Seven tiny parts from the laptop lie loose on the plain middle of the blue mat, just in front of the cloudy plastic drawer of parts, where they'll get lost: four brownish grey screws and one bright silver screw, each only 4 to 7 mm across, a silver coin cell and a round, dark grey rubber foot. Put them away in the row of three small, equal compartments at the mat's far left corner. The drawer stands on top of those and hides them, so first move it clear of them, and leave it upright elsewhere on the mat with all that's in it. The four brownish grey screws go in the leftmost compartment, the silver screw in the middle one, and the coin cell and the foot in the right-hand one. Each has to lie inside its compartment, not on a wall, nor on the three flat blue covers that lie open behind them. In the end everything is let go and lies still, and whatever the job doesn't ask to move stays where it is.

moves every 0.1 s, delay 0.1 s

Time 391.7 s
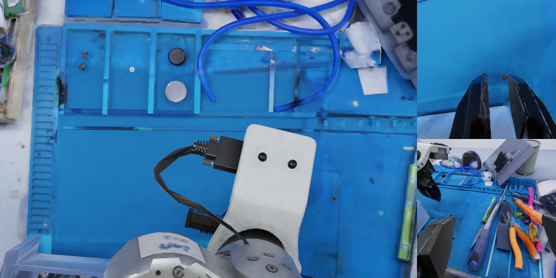C589 R553590204476528593597504524080e542565121 L508618233503599515597501476017e476568199

L505508490
L505505493
L504502495
L503501496
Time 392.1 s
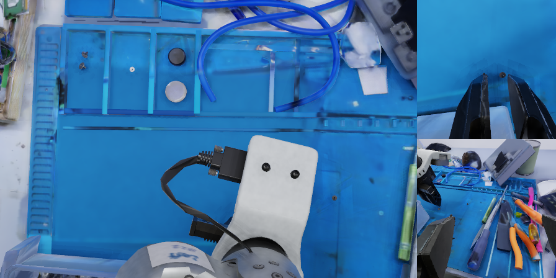C589 R553590204476528593597504524080e542565121 L508620231502599514597501476017e476570198

L503501496
L503502496
L503502496
L502501496
L502501497
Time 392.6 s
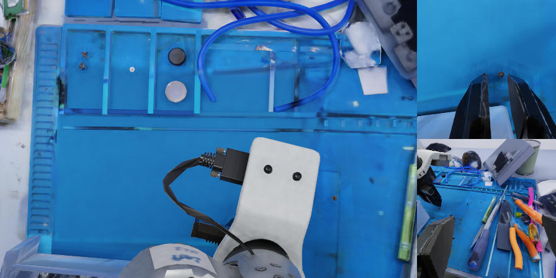C589 R553590204476528593597504524080e542565121 L509620231502599514597501476017e476570198

hold
hold
L501503500
L502506499
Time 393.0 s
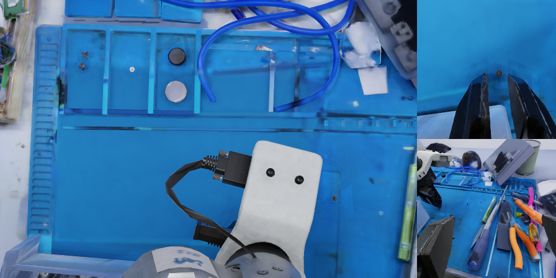C589 R553590204476528593597504524080e542565121 L509620230503599514597501475017e476570198

L501505500
L500504501
L499504501
L499502502
